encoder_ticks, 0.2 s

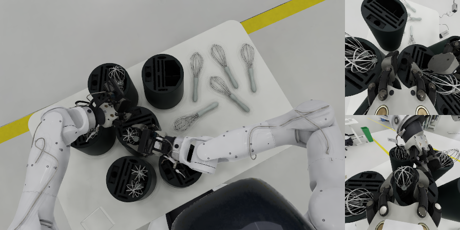R joints -29 -56 -7 -109 -32 32 -3, 406 93 261, 64 74 -21, 76 -65 3, 48. L joints 16 -56 -8 -64 15 -52 -28, 493 63 236, 0 -79 -61, -97 -16 21, 21. Camera 225 34 1227, 19 -9 -98, -42 -91 0
1721,1413,1965,809,1683,2407,2018,48,2228,1416,1956,1319,2223,1452,1725,21

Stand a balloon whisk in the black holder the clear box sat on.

1713,1411,1961,824,1682,2399,2008,6,2229,1415,1958,1321,2223,1451,1723,21
